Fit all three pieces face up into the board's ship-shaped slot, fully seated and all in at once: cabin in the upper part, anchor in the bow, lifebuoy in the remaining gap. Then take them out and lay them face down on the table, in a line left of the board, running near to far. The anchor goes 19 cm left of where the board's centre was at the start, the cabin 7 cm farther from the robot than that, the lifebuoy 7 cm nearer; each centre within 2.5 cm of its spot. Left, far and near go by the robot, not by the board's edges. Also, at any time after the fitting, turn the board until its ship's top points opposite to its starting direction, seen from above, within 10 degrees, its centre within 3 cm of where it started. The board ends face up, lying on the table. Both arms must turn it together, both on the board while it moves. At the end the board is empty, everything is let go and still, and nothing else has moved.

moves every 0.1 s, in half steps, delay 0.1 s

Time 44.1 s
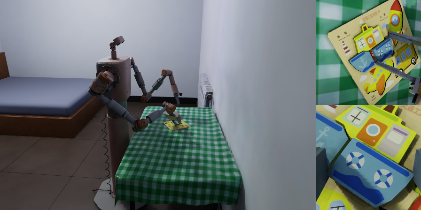C520 R544713718537573557582503443057e468674611 L549682746524582448490449415078e478680803

R498506498
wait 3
R499500506
R497498510
R497498508
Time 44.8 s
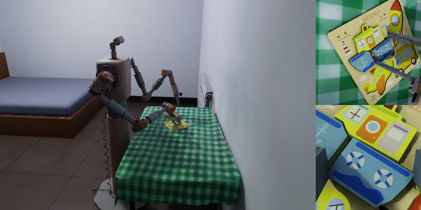C520 R544713719537573557582503443057e468674611 L549682746524582448490449415078e478680803

R499500508
R501502508
R500500504
hold
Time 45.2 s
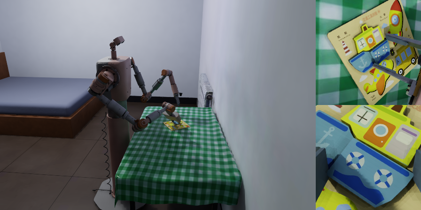C520 R544714720537573557582503443057e468674612 L549682746524582448490449415078e478680803

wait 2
R504500502
R504500504
R502498504
hold
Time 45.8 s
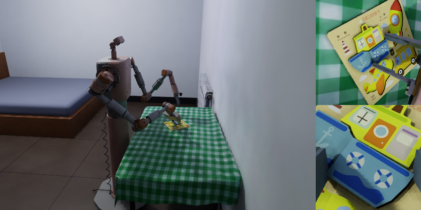C520 R544714720537573557582503443057e468674612 L549682746524582448490449415078e478680803

hold
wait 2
R500500500500498500514
R500500500500498500507
hold
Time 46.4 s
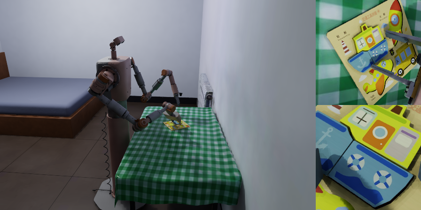C520 R544714720537573557582503443066e468673613 L549682746524582448490449415078e478680803

hold
hold
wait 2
R502486498
R502474498
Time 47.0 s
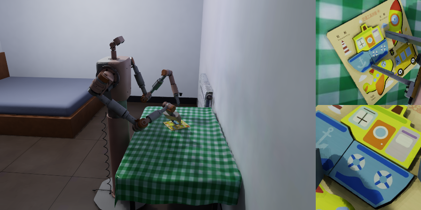C520 R544714720537574557582503443064e469673612 L549682746524582448490449415078e478680803

R505466475496516504495
R511462453491532509495
R514470444487534509492
R512484446489534509492
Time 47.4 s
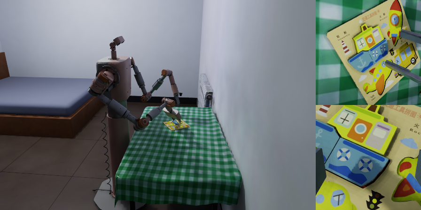C520 R546708712541579545570504429057e471671613 L549682746524582448490449415078e478680803

R510490447489534509492
R510490445487534509492e519484504
R512490444487534509492e521480506
R512492446489530509492
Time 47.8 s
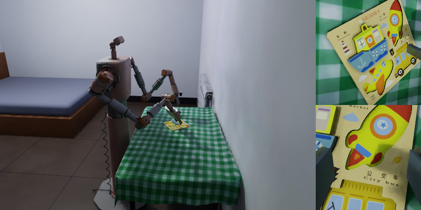C520 R548706700545585527548502412046e473669614 L549682746524582448490449415078e478680803

R507494469493518507492
R507500475494516505492
R505506471494518505492
R505508473494516505492
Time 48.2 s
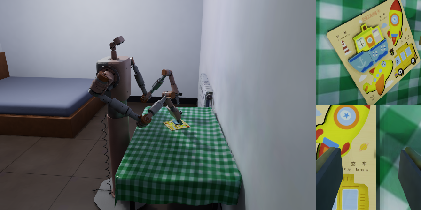C520 R549706693544588516536500407035e475667616 L549682746524582448490449415078e478680803

R504506479494514505492
R502504486496510502492
R501508492498504502492
R502512496500502502492
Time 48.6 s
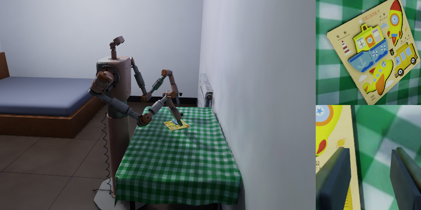C520 R550707690543590511529498404024e476667617 L549682746524582448490449415078e478680803

R500514496500502500492
R500512496500502500492
R500508498500502502492
R500504498500500500494
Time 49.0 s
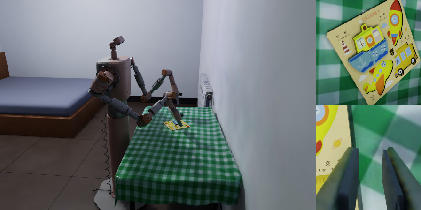C520 R550708690543590511527498404012e475667617 L549682746524582448490449415078e478680803

R500504498500500500495
R500504498500500500495e508494495
R500502500500500500495e508494495
hold
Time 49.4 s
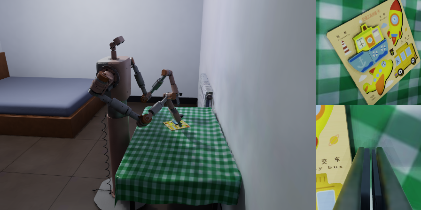C520 R550710690543590510527498404000e475667616 L549682746524582448490449415078e478680803

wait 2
R500500500498500500506
L494510499507494505495
L487520495511490509495
L485524492513490509492
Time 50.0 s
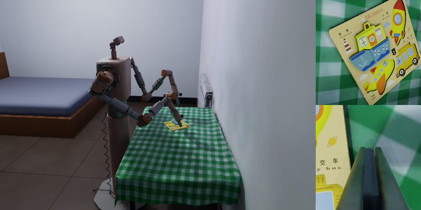C520 R550709689543590510527498404000e476667616 L548683746524584452496451413074e479680802

L487522491513490509492e508496503
L487522493513490511492e513494507
L485526496515492510492
L485526494513490511492
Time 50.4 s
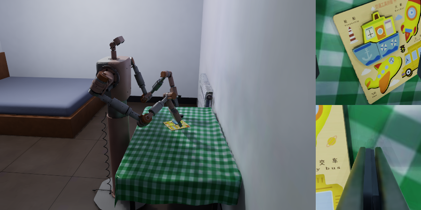C520 R550709689543590510527498404000e476666616 L545688745520590462506460408062e480680801

L487522493513490509492
L487522491513490509492e512492501
L485524494513490511492e515490504
L485526496515492510492
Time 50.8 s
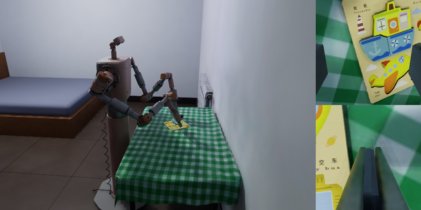C520 R550709689543590510527498404000e476666616 L542693743516595472517469406051e482679798

L487522493513490509492
L487522493513490509492
L485524494513490511492e516490498
L485524494513490511492e519488504
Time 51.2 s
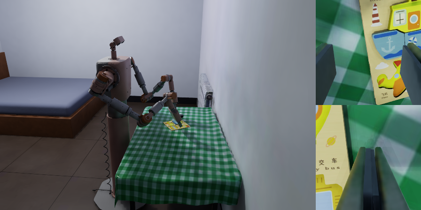C520 R550709689543590510527497404000e476666616 L539698742511598482527480406039e483678797

L487522495513494509492
L492514497509496505492
L494514497506496503492
L494516497506494503492e511492511
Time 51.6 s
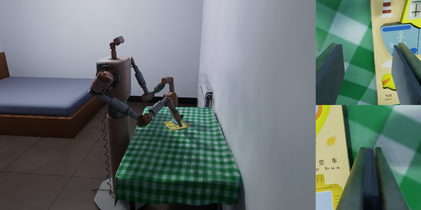C520 R550709689543590510527497404000e476666616 L537702742507599490531488406028e486676796

L494516497505494506492e514490515
L496514500504498504492
L496514498504498504492
L496514498504496504492
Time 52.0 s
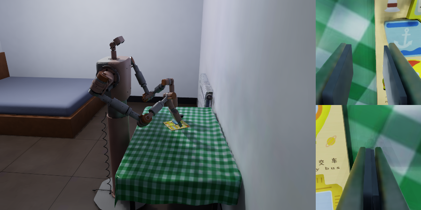C520 R550709689543590510527497404000e476666616 L536705741504600493535492407016e487675797

L496512498504496504493e511492509
L496510498504498502494e513490513
L498508500504500502495
L498508500502498502495
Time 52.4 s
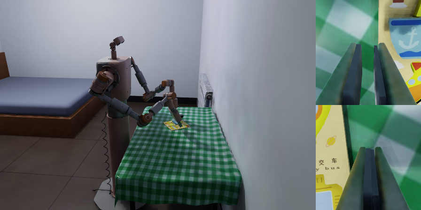C520 R550709689543590510527497404000e476666616 L535707741503600496537495407003e488674798

L498506498502498502500
L498506498502498502500e511492509
L498506500e513490513
L498504500502500502500
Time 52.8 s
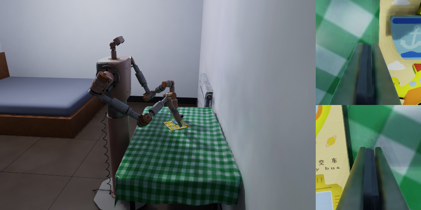C520 R550709689543590510527497404000e476666616 L534708740502600497538497408000e489673798

L500504500
L500504500
L500504500
L500504500e508494515
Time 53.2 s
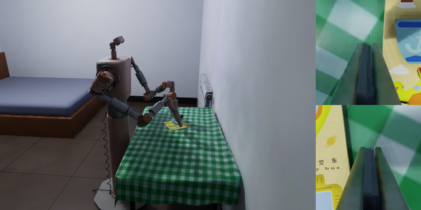C520 R550709689543590510527497404000e476666616 L535709741501600498539498408000e490673799

L500506500e510492517
L502506502
L500506500
L500504500
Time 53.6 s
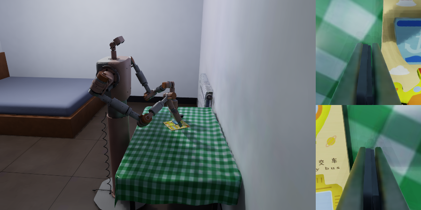C520 R550709689543590510527497404000e476666616 L534710740501600498538498408000e491672801

L500504500
L500506500
L500504500
Le507494509
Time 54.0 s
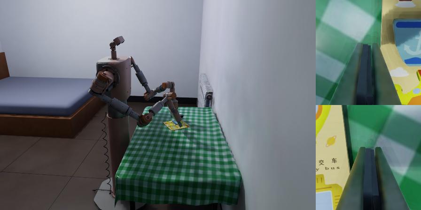C520 R550709689543590510527497404000e476666616 L535710740501600498538498408000e491672801

Le507494509
hold
hold
hold
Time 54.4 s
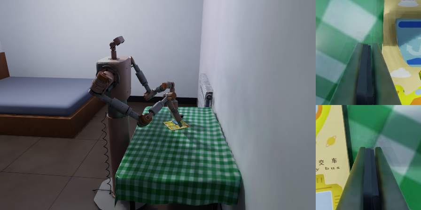C520 R550709689543590510527497404000e476666616 L534711740501600498538498408000e491672802

R500506500 L500506502
R500510500 L502512502
R498510500 L502512504
R498510502 L500510504
R498508502 L500510504
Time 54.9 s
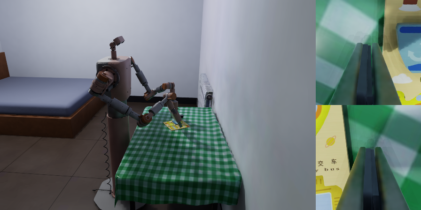C520 R550711689543590510527497404000e476667616 L535712741501600498539498408000e491672803

R498508500 L502510502
R500508500 L502508502
R500506500 L500506502
R500504500 L500506502
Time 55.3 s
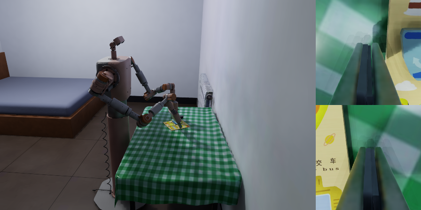C520 R550712690543590510527497404000e475667616 L535714741501600498539498408000e491672803

R500506500 L500506500
R500506500 L500506500
R500506500 L500506500
R500506500 L500504500
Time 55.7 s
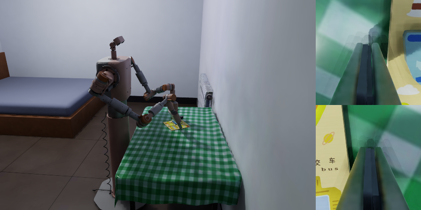C520 R550713690543590510527497404000e475668616 L535715741501600498539498408000e490673804

R500506500 L500504500
R500506500 L500506500
R500504500 L500506500
R500504500 L500506500e505496508
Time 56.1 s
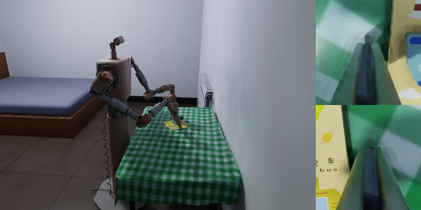C520 R550714690543590510527497404000e474668616 L535716741501600498539498408000e490673804

R500506500 L500504500e505494508
R500506498 L498506500
R500506498e506496495 L500504500
R500504500 L500504500
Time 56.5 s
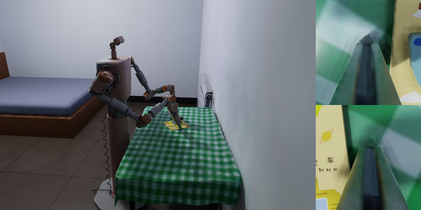C520 R549716690543590510527498404000e474668616 L535717741501600498538498408000e490673805

hold
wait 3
L500502500
L500504500
hold
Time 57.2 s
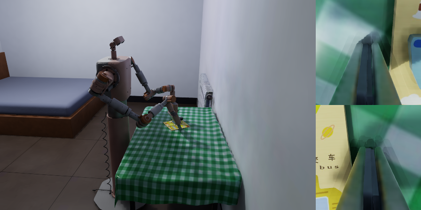C520 R549716690543590510527498404000e474668616 L535718741501600498538498408000e490673805

hold
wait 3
R500500500500500500514 L500502500500500500515
R500502500500500500512 L500502500500500500515
L500500502502500500505
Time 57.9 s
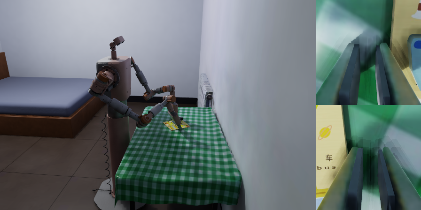C520 R550716689543590509527497404014e475668616 L535718742501600498538498408015e490673805

hold
hold
hold
R487498495499512506500 L510498499500512500500
R477496490497522512500 L520496496500522500500
